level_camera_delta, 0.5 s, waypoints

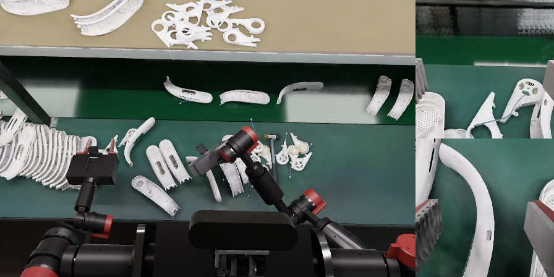R 2 1119 381, -22 94 27, 79 1 61, 50. L -344 1075 425, 1 35 94, 100 -2 0, 70. Camera 1202, 1 92 38, 100 -1 0

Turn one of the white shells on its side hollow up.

R503528500500499500495 L500500500500500500500
